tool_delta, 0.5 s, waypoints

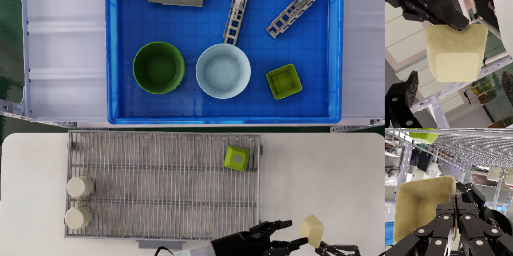R 274 1199 -229, -78 36 51, -46 22 -86, 2. L 233 1175 -196, 96 19 22, -26 89 36, 82. Camera 1366, -4 100 7, 100 4 0

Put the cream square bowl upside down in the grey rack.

R500499501500500498498 L502497524500500500448
